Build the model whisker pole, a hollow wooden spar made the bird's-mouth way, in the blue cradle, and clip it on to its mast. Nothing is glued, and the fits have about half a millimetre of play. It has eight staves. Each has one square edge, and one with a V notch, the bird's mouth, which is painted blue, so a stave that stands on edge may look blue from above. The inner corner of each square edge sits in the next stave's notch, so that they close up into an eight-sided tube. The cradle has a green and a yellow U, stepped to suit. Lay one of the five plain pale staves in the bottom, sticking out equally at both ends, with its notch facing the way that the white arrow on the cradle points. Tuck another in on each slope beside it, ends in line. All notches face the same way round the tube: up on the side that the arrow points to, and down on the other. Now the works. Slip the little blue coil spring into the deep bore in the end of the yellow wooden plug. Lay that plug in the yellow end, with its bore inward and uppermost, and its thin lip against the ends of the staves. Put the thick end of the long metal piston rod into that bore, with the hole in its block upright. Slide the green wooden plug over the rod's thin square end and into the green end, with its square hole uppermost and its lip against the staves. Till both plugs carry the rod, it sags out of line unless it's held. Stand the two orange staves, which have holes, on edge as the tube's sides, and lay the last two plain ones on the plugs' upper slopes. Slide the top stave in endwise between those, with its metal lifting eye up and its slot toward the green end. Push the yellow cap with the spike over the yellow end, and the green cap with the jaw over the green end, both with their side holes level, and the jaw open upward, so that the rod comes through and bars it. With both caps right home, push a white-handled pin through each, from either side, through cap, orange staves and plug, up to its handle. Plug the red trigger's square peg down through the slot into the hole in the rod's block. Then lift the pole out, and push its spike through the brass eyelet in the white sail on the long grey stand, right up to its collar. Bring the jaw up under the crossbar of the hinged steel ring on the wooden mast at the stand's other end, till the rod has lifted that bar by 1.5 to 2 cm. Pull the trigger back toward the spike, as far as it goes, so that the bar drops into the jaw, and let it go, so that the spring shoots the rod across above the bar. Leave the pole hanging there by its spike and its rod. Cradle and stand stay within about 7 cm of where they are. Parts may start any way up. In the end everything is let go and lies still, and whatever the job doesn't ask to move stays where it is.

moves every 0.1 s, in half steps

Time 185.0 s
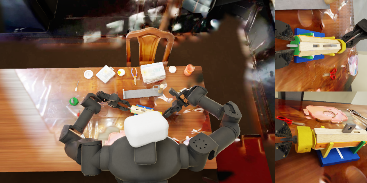C570 R541818310436562455518570570009e615722286 L478815327579558480475500403019e400752263

R486498504 L515502493
R488500503 L507502497
R488500503 L503502497
R491500504 L503502497
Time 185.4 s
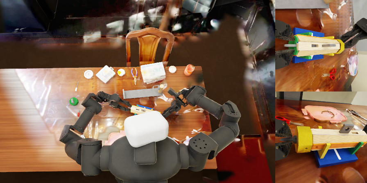C570 R539818311436562455518569570009e615723287 L479815327579558480475500403019e400752263

R491498504
R491498504
R491498504
R493498503
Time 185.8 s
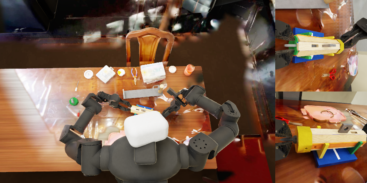C570 R538818311436562455518570569009e614723287 L479816327579558480475500403019e400752263

R493498503
R493498503
R493498503
R495498502
hold
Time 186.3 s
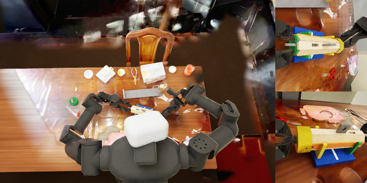C570 R537817311436562455518569570009e614723288 L479816326579558480475500403019e400752262

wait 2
R498500501
R495500502
R490500502
R488500503
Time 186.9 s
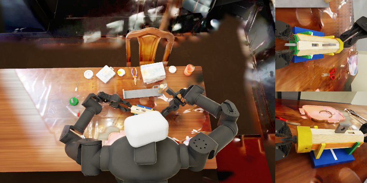C570 R536817312436562455518569570009e613724288 L479816326579558480475500403019e400753262

R488500503
R488500503
R491500504
R491500504
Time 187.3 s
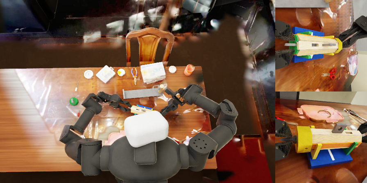C570 R533817312436562455518569570009e612724289 L479816326579558480475500403019e400753262

R495500502
hold
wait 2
R498500501500500500514
R500500500500500500512
